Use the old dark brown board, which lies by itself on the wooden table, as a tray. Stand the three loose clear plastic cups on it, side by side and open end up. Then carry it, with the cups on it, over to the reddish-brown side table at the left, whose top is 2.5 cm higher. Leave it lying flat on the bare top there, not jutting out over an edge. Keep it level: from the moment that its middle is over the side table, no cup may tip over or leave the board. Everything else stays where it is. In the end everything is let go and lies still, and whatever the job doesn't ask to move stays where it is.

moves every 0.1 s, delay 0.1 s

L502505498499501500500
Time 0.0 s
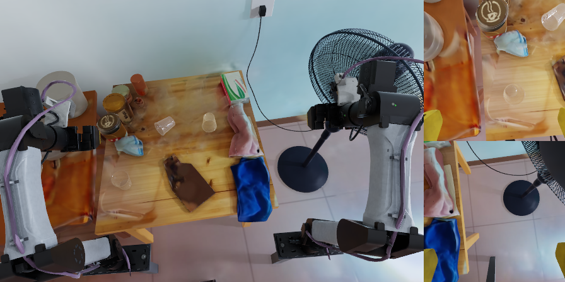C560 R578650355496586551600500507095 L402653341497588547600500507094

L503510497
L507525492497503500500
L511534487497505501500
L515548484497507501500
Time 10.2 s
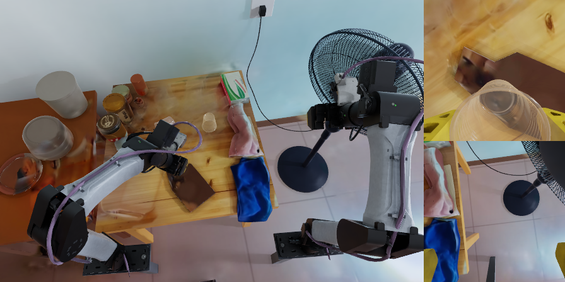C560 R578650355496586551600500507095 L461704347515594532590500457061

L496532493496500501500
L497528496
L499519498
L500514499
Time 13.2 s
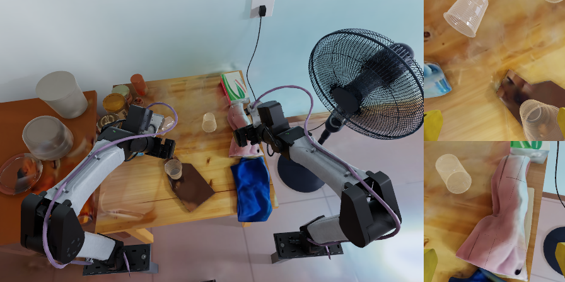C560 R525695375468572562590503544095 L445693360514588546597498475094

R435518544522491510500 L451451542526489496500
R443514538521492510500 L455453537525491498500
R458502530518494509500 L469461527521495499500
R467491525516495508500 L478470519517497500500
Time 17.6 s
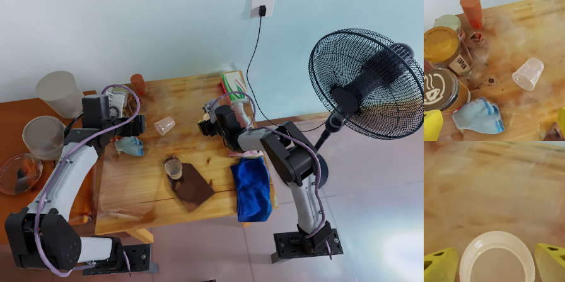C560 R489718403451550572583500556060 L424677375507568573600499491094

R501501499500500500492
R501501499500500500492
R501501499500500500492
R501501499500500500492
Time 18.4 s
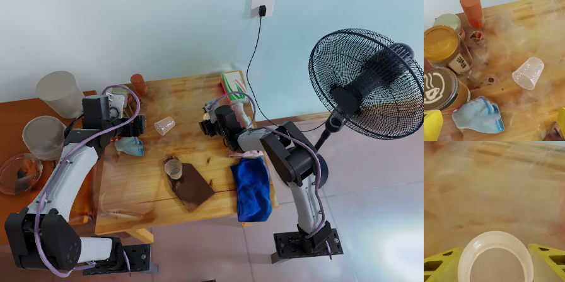C560 R489718403451550572583500556050 L424678374507569572600499491094

R509465490486505506500 L552500490517508494500
R515457483475508512500 L570498487523511489500
R519452481467511517500 L577494489527511485500
R522454478461513520500 L578488492529510481500
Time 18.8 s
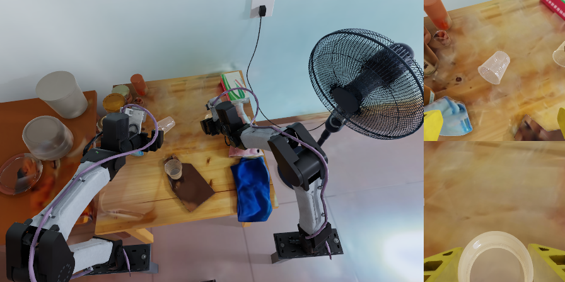C560 R492713399452559565585513551050 L443685366521561577597495477094

R524462472457514521500 L577483494529509477500
R523471464453513521500 L571478497528507474500
R523475460451512521500 L569478498525507473500
R522473459451512522500 L566480496522507472500
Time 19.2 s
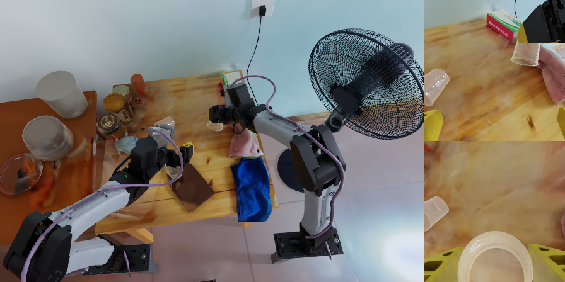C560 R500702395449572547586545526050 L469689360543539581590485459094

R521468458452513523500 L565479494521508471500
R520464457453513523500 L558477493518508472500
R518461457454512523500 L550476493516508472500
R515462461460510521500 L535474496514505476500
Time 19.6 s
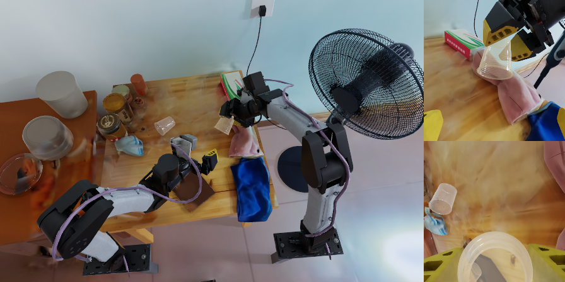C560 R509698387440577521576563486050 L490692356559518579580474446094

R511465464464508519500 L526474498511503480500
R506471469472506515500 L515475501509501486500
R503474475478504513500 L509477503507499489500
R500479482486502509500 L504484505505499493500
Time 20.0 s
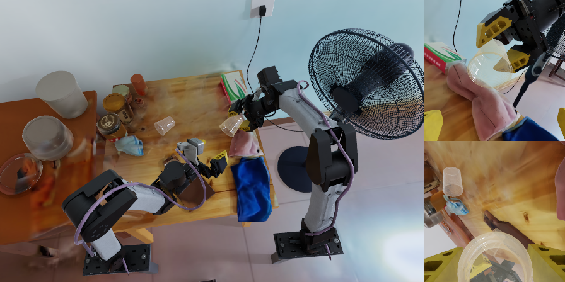C560 R514692380430571504563564457050 L498689355565503576573467440094

R499481488492500506500 L504491505503499496500
R498482492497499505500 L504495504502499497500
R498484494499499504500 L504496504501499498500
R499486495499499503500 L503497503
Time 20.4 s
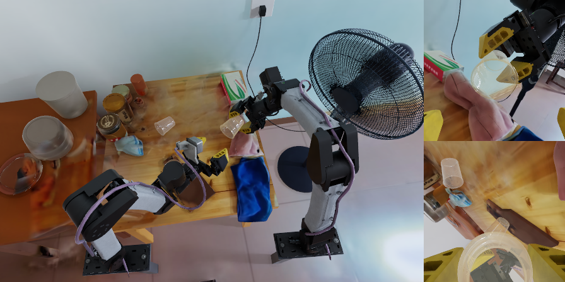C560 R514690377427569499560563450050 L498686355564498576572466439094

R499486495499499503500 L501498502
R500486497
R500489498
R501493498
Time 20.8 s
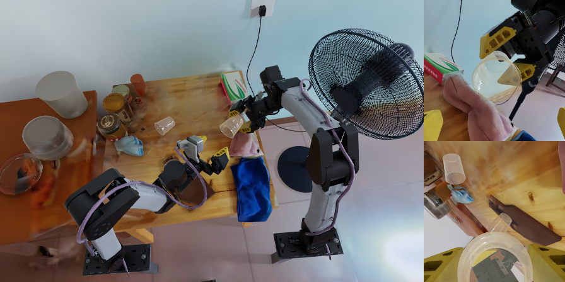C560 R513688377426567498559563449050 L498685356564497577572466439094

R500495499
R500496499
R500497500
hold
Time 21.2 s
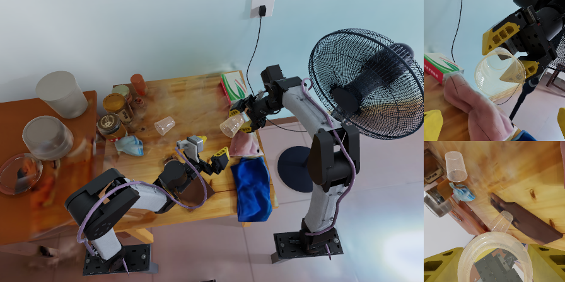C560 R514687376425566498558564449050 L498685356564497577572466439094

hold
hold
hold
L505499505
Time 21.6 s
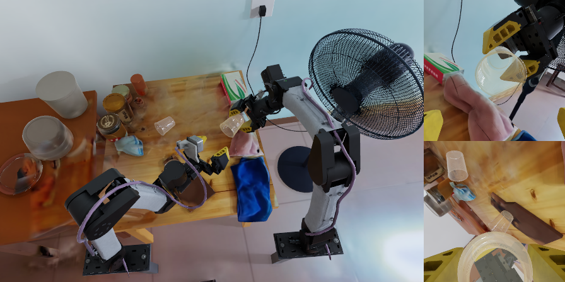C560 R514686376425566498558564450050 L498685356564497577572466439094

L510498510
L519497520499502501500
L525500528498502502500
L525504529498502503500
